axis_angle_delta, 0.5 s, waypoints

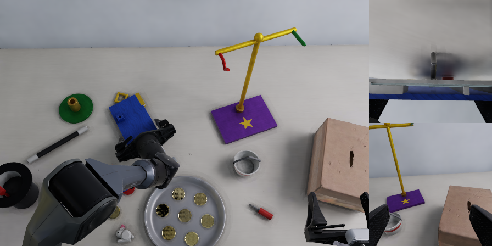R 182 -294 208, 99 4 -16, 3 -100 -7, 100. L 408 137 33, 72 35 -60, -49 87 -8, 100. Camera 2 -2 862, 47 2 -88, 2 -100 -1

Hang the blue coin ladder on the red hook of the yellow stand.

left position: 0.1 0.0 -0.1; rotation: -0.44 0.44 0.78 0.6; gripper: 8.0
